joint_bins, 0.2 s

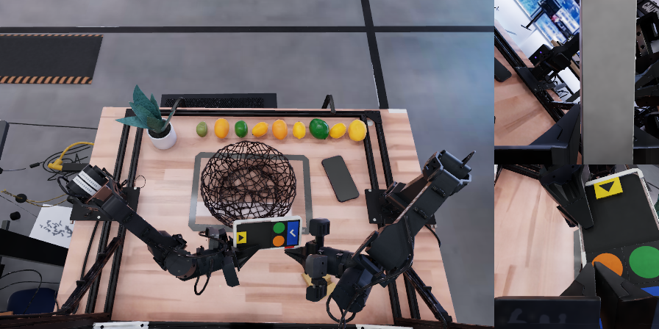R joints 46 95 85 -44 50 20, -197 -87 279, 26 81 -53, 92 -4 38, 0. L joints -37 110 60 52 -55 -48, -181 -4 247, 31 -95 2, -62 -19 76, 13. Camera -308 14 1038, 41 1 -91, 1 -100 0

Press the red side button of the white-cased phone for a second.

137 138 129 122 145 135 0 128 128 129 127 124 118 0
